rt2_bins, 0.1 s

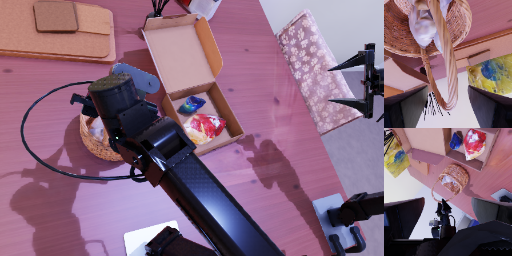R 294 -84 337, 23 76 -61, -81 -19 -55, 70. L 307 407 226, 74 -3 -67, 23 95 21, 54. Camera 14 501 743, 37 -40 -84, -19 -91 36

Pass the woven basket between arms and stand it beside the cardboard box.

0 128 128 128 128 128 128 52 128 128 128 128 128 128 96
